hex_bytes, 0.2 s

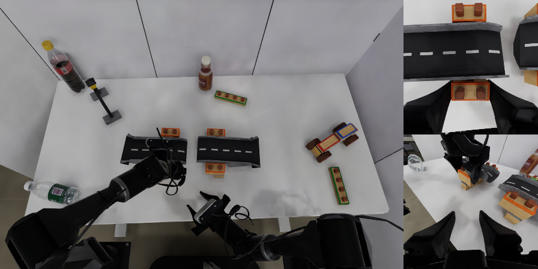R -15 803 150, -62 47 63, 71 -1 71, 51. L -116 787 251, 2 95 32, 100 0 -6, 63. Camera 852, 0 90 43, 100 0 0

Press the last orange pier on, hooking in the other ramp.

8008008008008008007EC8158048078008008007D2
